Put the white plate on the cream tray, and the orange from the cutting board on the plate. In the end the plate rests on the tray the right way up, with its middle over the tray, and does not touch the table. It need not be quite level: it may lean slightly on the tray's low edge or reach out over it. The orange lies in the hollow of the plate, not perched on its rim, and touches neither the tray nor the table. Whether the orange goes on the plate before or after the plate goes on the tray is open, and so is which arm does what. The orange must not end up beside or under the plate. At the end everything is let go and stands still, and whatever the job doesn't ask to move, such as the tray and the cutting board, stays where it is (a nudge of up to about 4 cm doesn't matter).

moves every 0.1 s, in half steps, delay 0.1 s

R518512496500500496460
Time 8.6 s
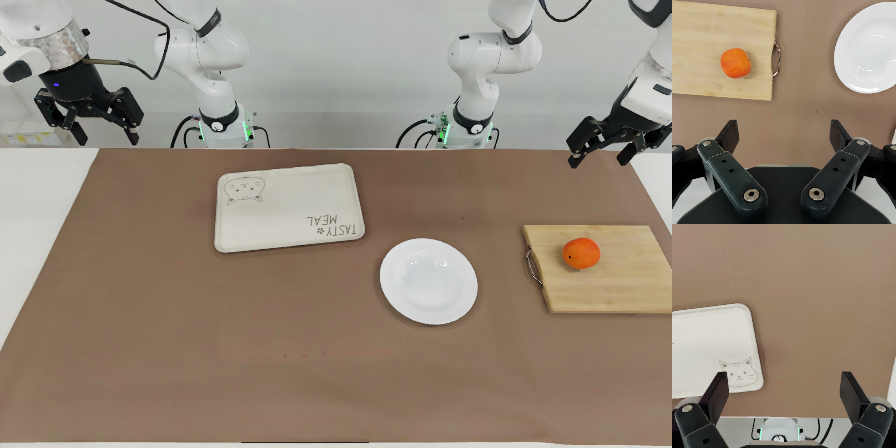C554 R402629386501600501400501500087e407583502 L616634379499600507400500492087e612585492

R536524494500500490460
R574550486500500482460
R606574480500500474466
R632594474500500468482
R646604474500500464491
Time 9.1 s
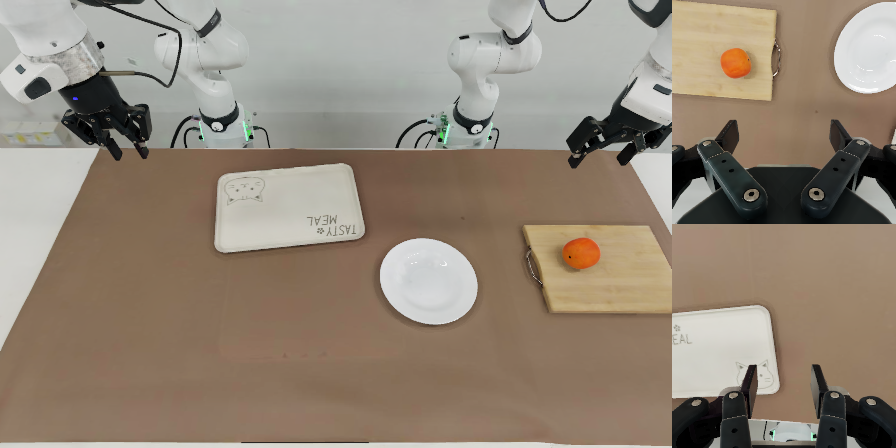C554 R412635383510599502401510498040e407583500 L616634379499600508400500492087e612585492

R650608473500502462500
R650606475500502462500
R650604475500502462500
R650602475500502462500
R650600473500500462500
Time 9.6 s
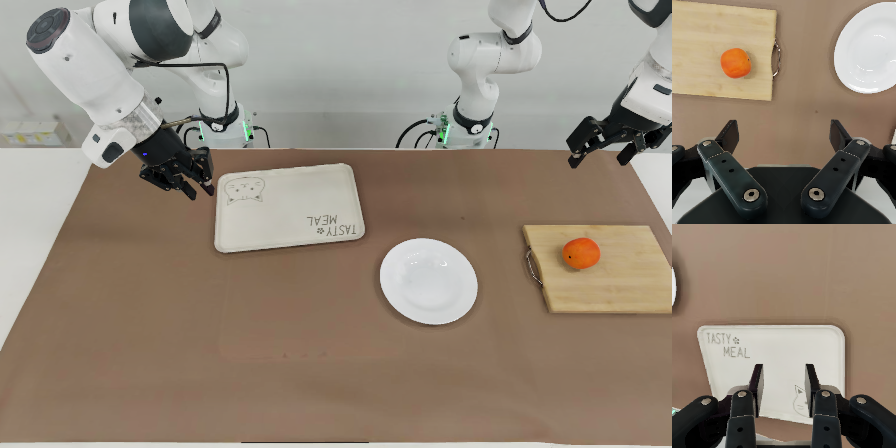C554 R440655378534594503406534498036e410584495 L616634379499600508400500492087e612585492

R648602474498498462500
R646602472498498462500
R646602472498498462500
R646600470498498462500
R646600470498498462500
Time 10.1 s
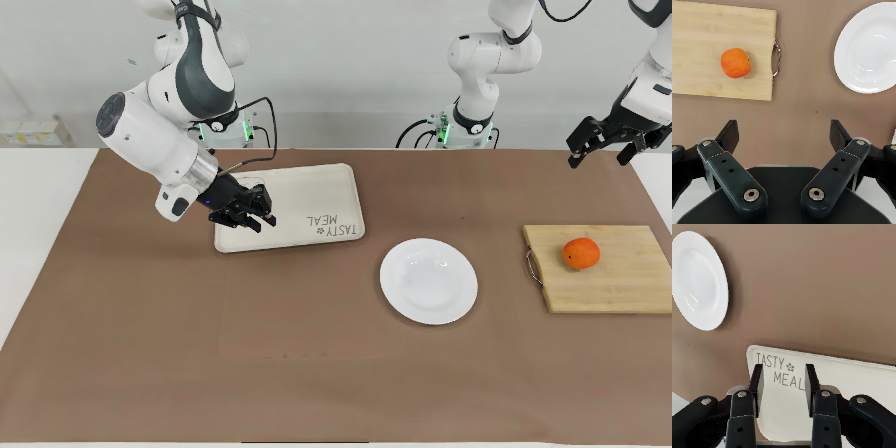C554 R469674373555583505417555498036e414589485 L616634379499600508400500492087e612585492

R646598468498498462500
R648598466498498462500
R648594460498498462500
R648590454496500460500
R634578452496500464500
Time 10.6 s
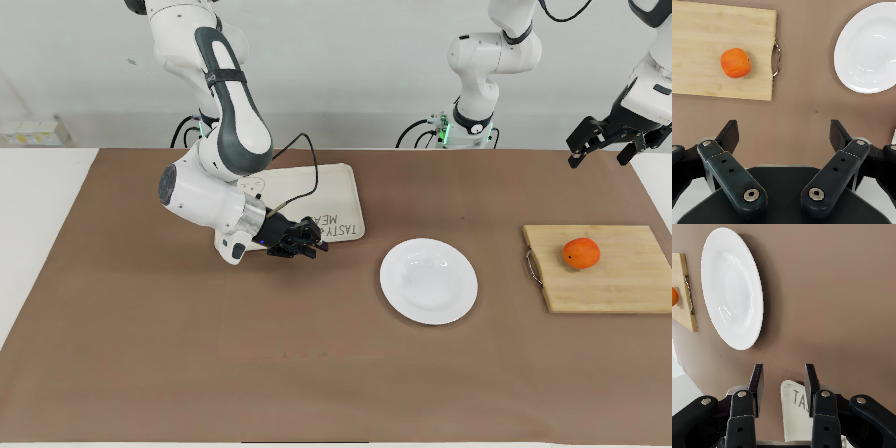C554 R496694371573568507432573498036e419598471 L616634379499600508400500492087e612585492

R618568454496500468500
R590548458496500474500
R570528462496502480500
R544508468496502486500
R528494474494502490500
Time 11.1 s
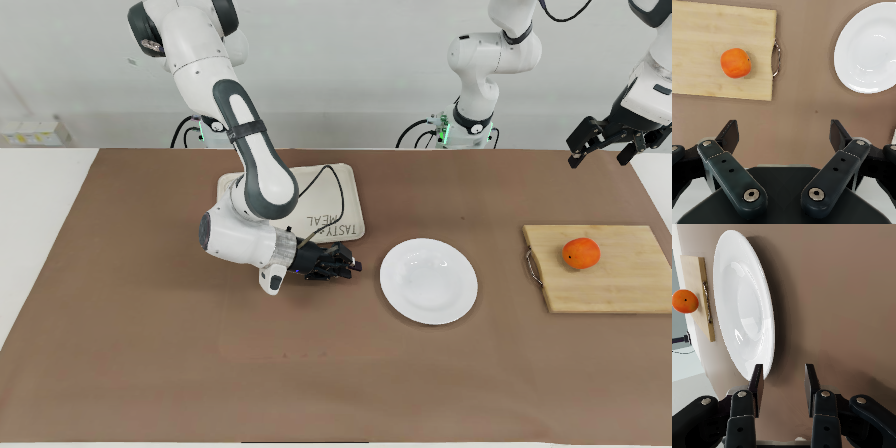C554 R513708367582556508444583498036e424610458 L616634379499600508400500492087e612585492

R518486478494502492500
R514486484494502494500
R514488486496502494500
R512490488496502494500
R512492490496502494500
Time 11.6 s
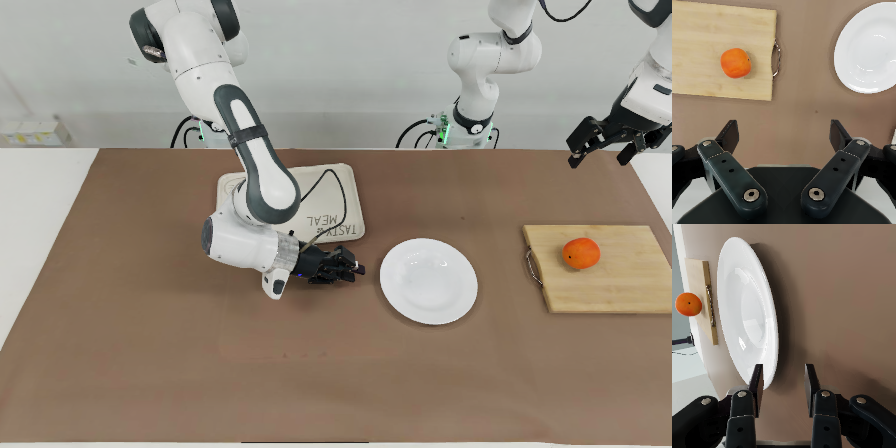C554 R515707365583555508445583497036e424612457 L616634379499600508400500492087e612585492

R512492490496502494500
R512492490496502494500
R512492490496502494500
R512492490496502494500
R510494490
R506496492
R502498494
R498500496
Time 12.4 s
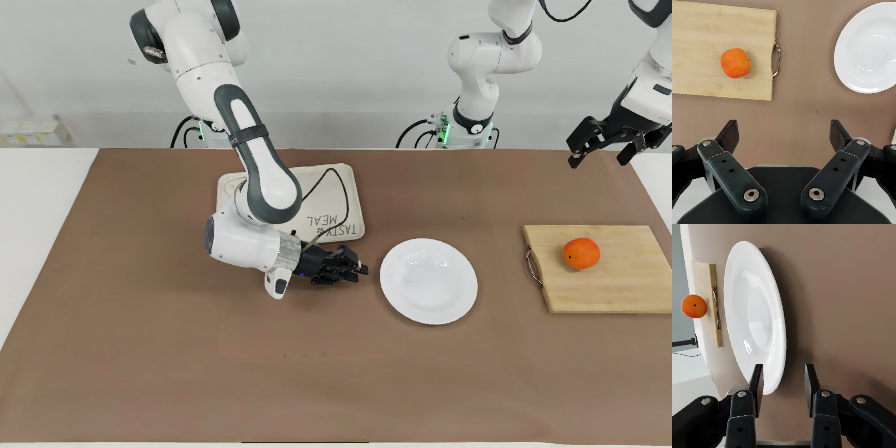C554 R517706364584553506447585496036e424612457 L616634379499600508400500492087e612585492

R498500496
hold
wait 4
R504518500 L510518500500488500500
R510534500 L518536500500476498500
R520548500 L538576500498452498500
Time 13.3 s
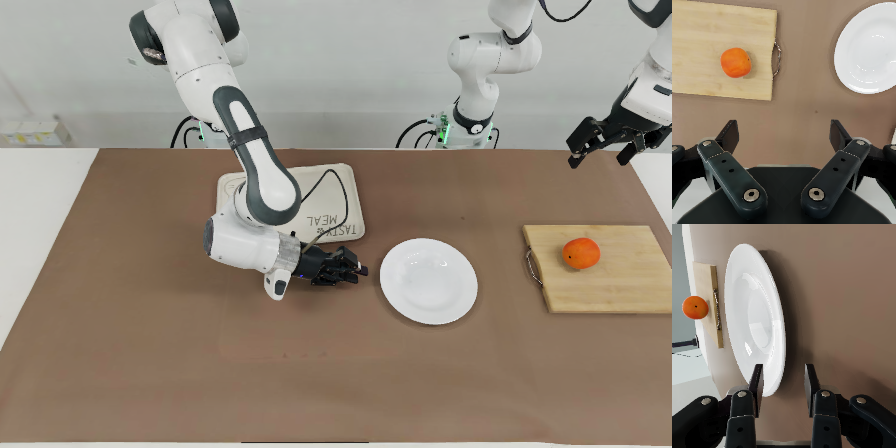C554 R517707364585553506447585496036e424613456 L616635380499600508401500490087e612585492

R528558498 L556610498496434496500
R538548498 L570638504494418496500
R548534498 L578652512494408496500
R554518500 L578656518492404496500
R558510502 L576652522492402496500
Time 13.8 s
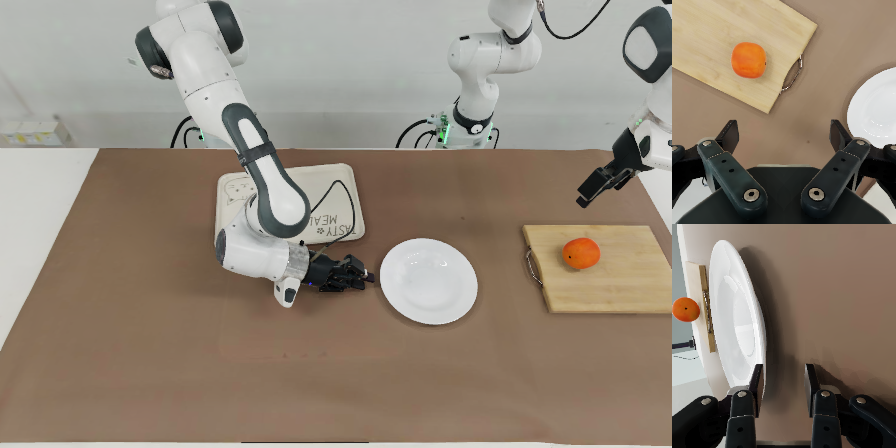C554 R522715364585552506448585497036e426618453 L627657377499600506415502447087e614585492

R558512504 L572646522492402496500
R558512504 L570642520492402496500
R552514504 L562626516492414496500
R546514504504502504500 L554614510492424498500
R532514502504502504500 L540584504494442498500
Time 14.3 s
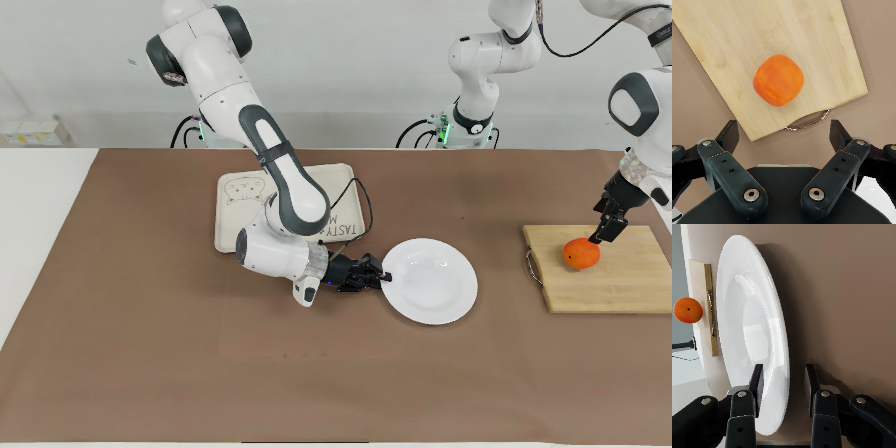C554 R532715365586552506449586494036e430621452 L641684380500600502460502408087e616586491

R520514502504502504500 L530562500496456500500
R510512502506502506464 L516532496496474500500
R506512502506502506464 L508514494496484500500
R504510504504502506465 L502504494496492502500
R506506504504502506482 L500502496496494502500
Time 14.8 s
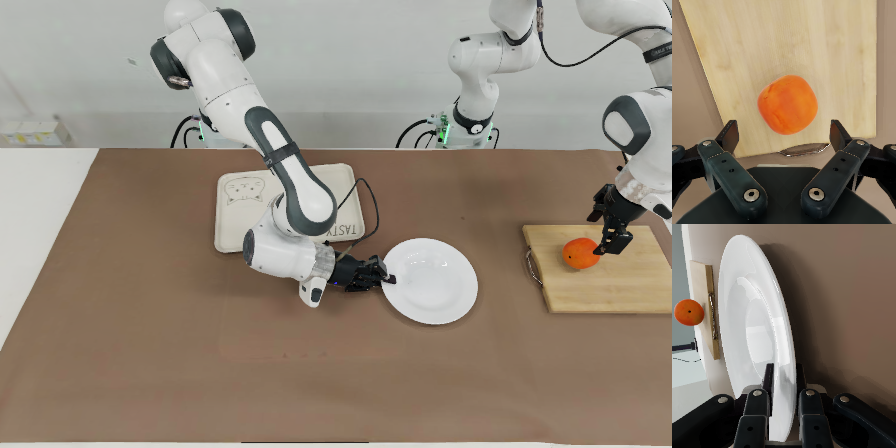C554 R534715364586551506449586495015e432622452 L646694380501600502481502402087e617587488

R506504504504502506487 L500502496496496502500
R504504506504502506488 L500502496496496502500
R504486508504500496488 L500502496496496502500
R504466508506500488490 L500502496496496502500
R504442508506500476490 L500502496496496502500
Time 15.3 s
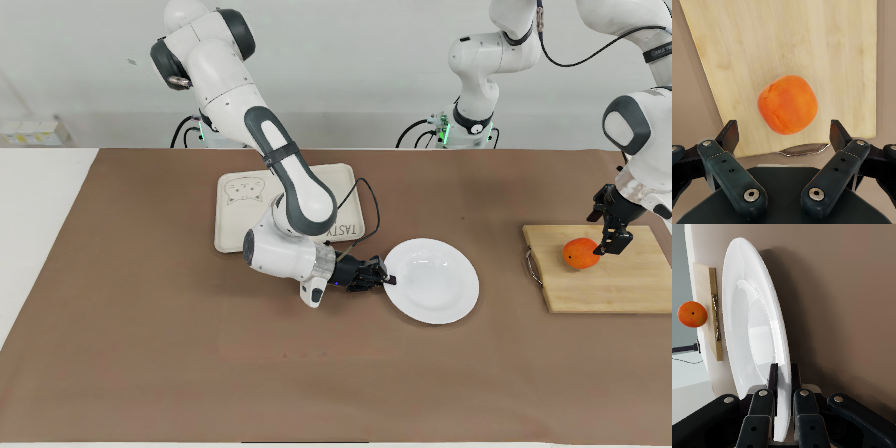C554 R535714364587550505451587496011e431622452 L646694380501600502481502402087e617587488

R500424510504498468490
R494430512502498470493
R492436516504496474494
R496454522504496484494
R500470526502496490494
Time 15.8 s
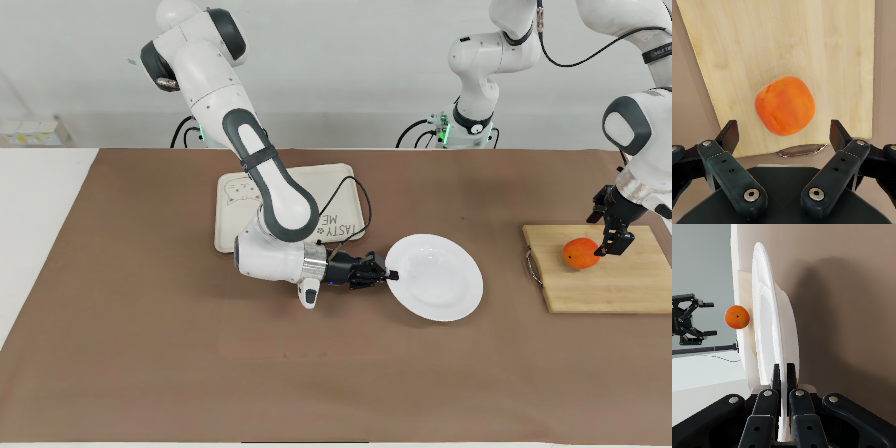C554 R535703361594534504466594498006e427622450 L646694380500600500483500402087e617587488

R504482528502496496494
R504486530502494498494
R502486528
R500486526
R500488526
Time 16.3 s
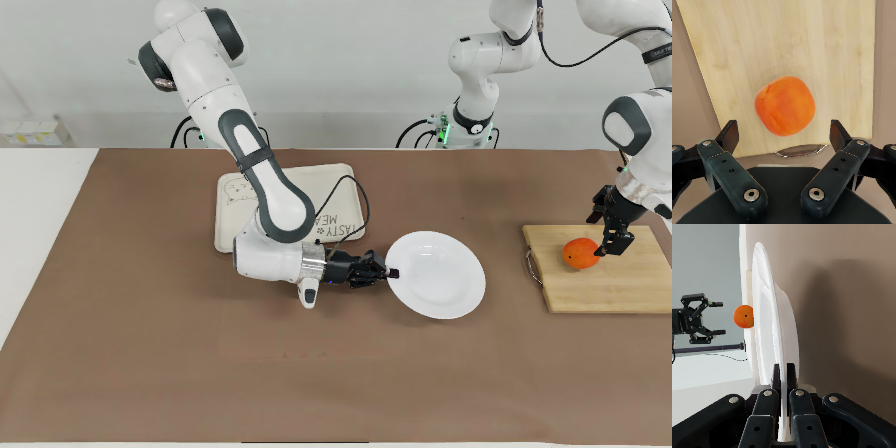C554 R535702362595532504469595498006e426622450 L646694380500600500483500402087e617587488

R500488526
R500488526
R500488526
R500488526
R498488524
R496490518
R494492512
R494494508
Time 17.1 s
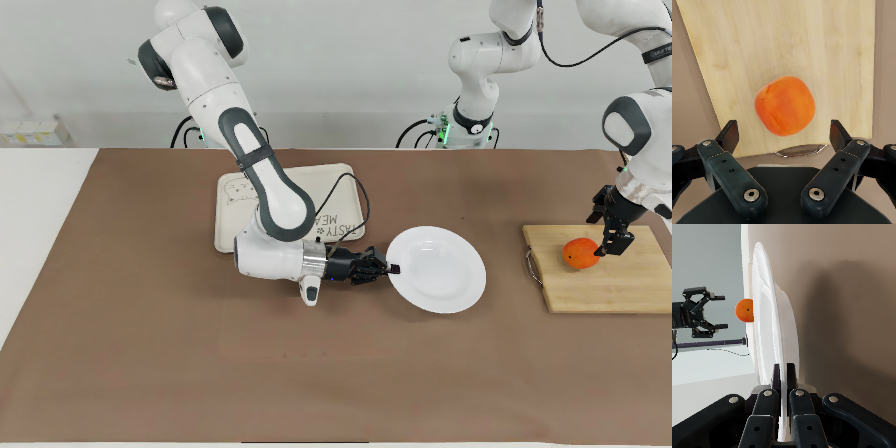C554 R536701364595531507469595498006e426621451 L646694380500600500483500402087e617587488

R494496506
R494496504
R494496504
R496496502
R496498500
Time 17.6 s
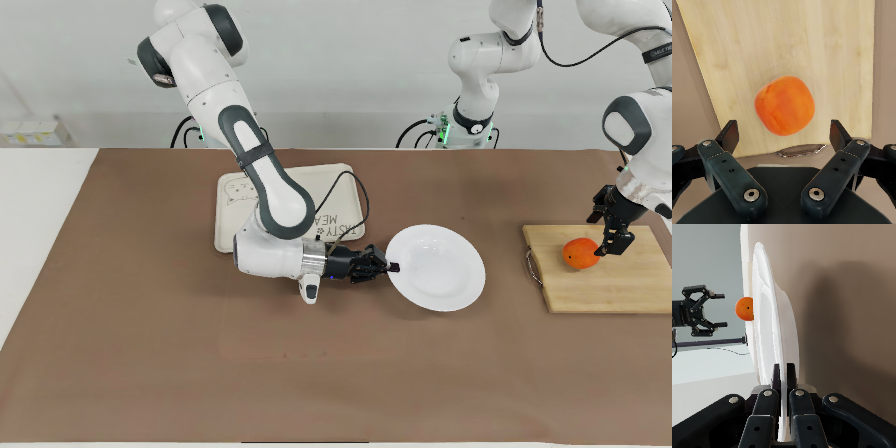C554 R536700365595531507469595498006e425620451 L646694380500600500483500402087e617587488

hold
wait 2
R478498512 L500518502
R460498524500496500494 L500536502
R420498548500492500494 L500558500
R386496566500488500494 L502574496
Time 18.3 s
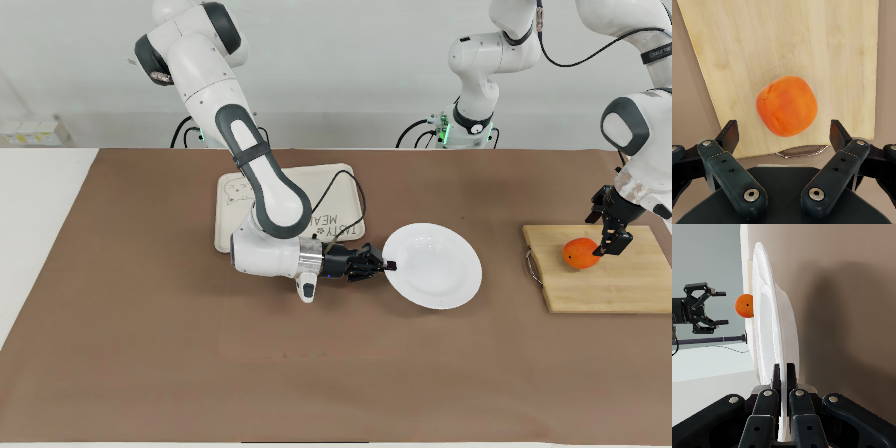C554 R533700367595531508469595498006e424618452 L646696380500600500483500402087e617587488

R356496584500484502494 L502586490
R338496597500482502494 L502592486
R332498605500482506494 L504584484
R334500609500480506494 L504574482
R336502611500480508494 L504552486
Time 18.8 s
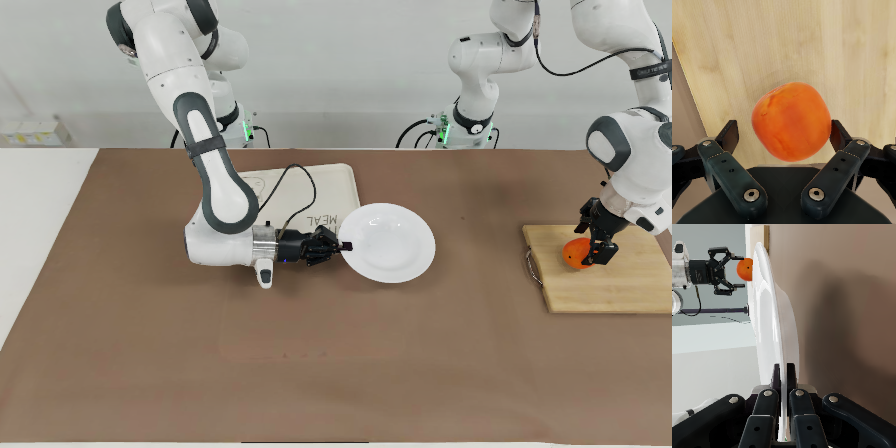C554 R507699380594528517472596495006e413608458 L646708381500600500484500401087e617588485

R340502611500480506494 L504536488
R342502607500480506494 L502524488500502500460
R342502605500480506494 L502518488500502500460
R344502601500480506494 L502516488500502500460
R348500597500480506494 L502518490500502500460
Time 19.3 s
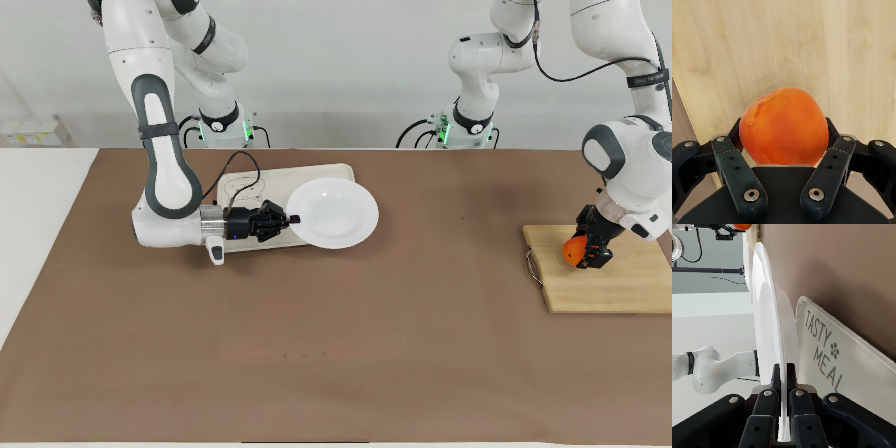C554 R476700400592528528473596491006e404599468 L646711381500600500484500401072e617589482

R368502584500482506494 L502520490502502500460
R388506572498484508494 L502520490502502500460
R418526552496486512494 L502500490502502500460
R440544540496488516494 L502478490
R466554524494492522494 L486446494502506500490
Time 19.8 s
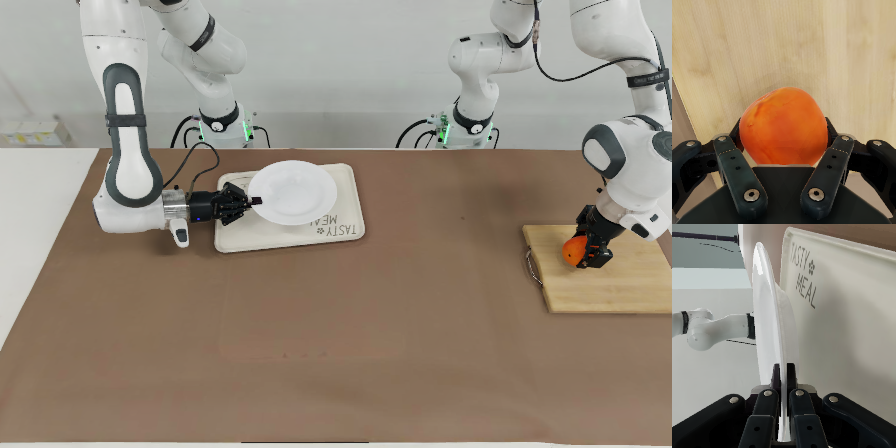C554 R454701413588530536472595488006e398595473 L646711381500600500484500401071e617589483

R480560512492494528494 L472416498502508500490
R488554504488496532494 L428420512502514500490
R492546502488496536494 L390438524502520498490
R494534502488496534494 L358466536502524498490
R492530502488496534494 L342488549504526496490
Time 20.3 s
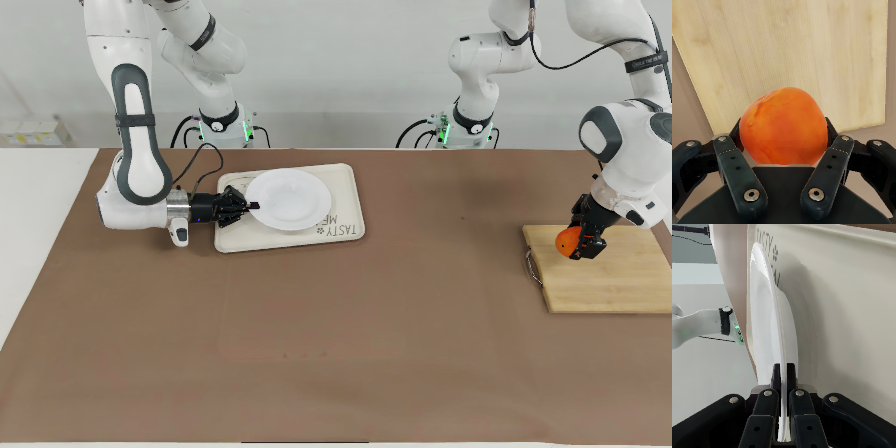C554 R451709415584541535462591483006e400594475 L634701381498600499478498403071e615586489

R490530502492496530494 L338498557504526494490
R488536502496498526494 L344498555502526494490
R486540500498498524522 L348496551500526494490
R486542500500498522522 L350494547498528494490
R486544500500498520522 L352492542496528494490
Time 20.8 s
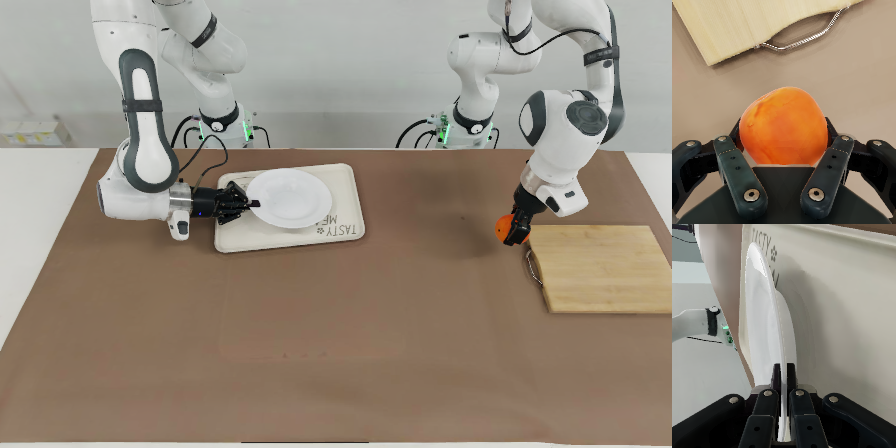C554 R452708416581548533457588478012e402591479 L600701391497600502462500408071e610584497

R490532498502498516511 L350494539496526494490
R472518488502498514500 L350494537496526494490
R456508478502496514500 L348494535496526494490
R440496468502498512500 L346494533496528494490
R428484458502498512500 L346496531496528494490
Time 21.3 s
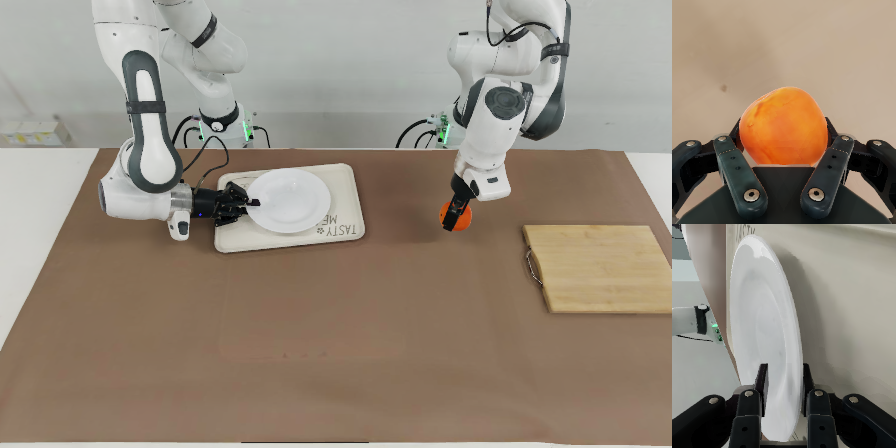C554 R449711416579551533454586478028e402591479 L568701400498600502446500416071e605583501

R416452452502498510500 L344496527496526496490
R408428448502498510500 L340496519496526496490
R406414446504500510500 L338498513498526496490
R406410448504500510500 L334504507498526496490
R422430458504498512500 L350510501500524496490
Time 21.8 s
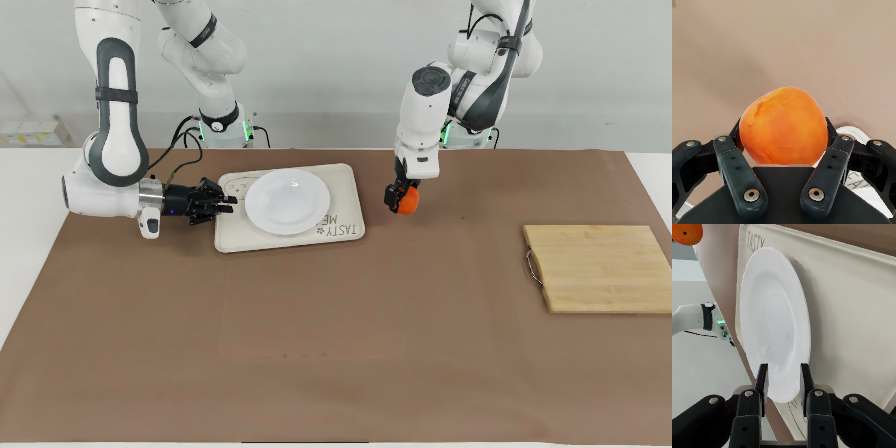C554 R437699410580551533455586477028e399591481 L538699411498600499433499426071e601584501

R436452466504498512500 L368512496502520496490
R458482476506498512500 L400512490502514496490
R472500482508498512500 L428508484502510496490
R480510486508498512500 L458506480502506494490
R482512488508498512500 L478504478502504494490
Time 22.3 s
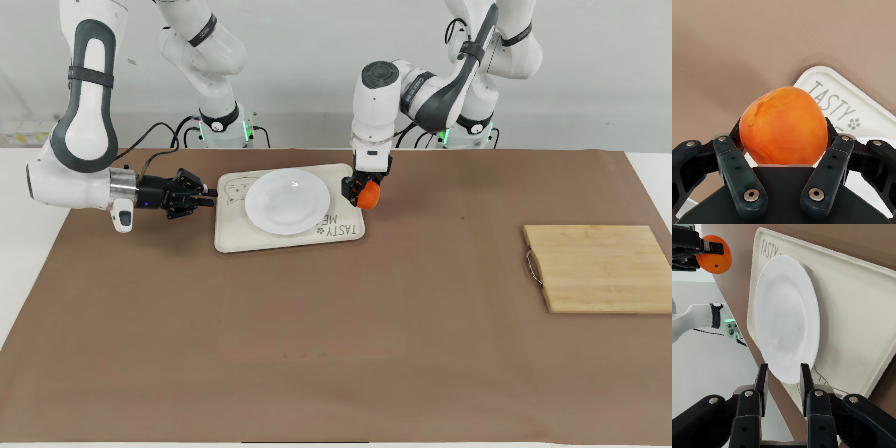C554 R429690407580551532455586476028e398590483 L518700415498600499425498434071e595586495

R482514486506498512500 L488502478502502494490
R482514486506498512500 L492502478
R482514486506498512500 L492502480
R482514486506498512500 L492504480
R482514486506498512500 L494504480
